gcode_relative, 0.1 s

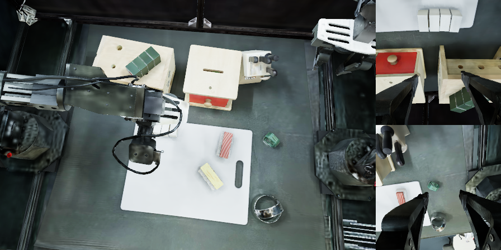R 173 -290 249, -1 -1 -100, -16 -99 1, 41. L 81 77 173, 27 -2 -96, 5 100 0, 60. Camera -104 -3 728, 25 2 -97, 8 -100 0

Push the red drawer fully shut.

T1 G91 G1 X0.0 Y0.0 Z0.0 A0.0 B0.0 C0.0 S41.9
T2 G91 G1 X0.0 Y0.0 Z0.0 A0.0 B0.0 C0.0 S61.3
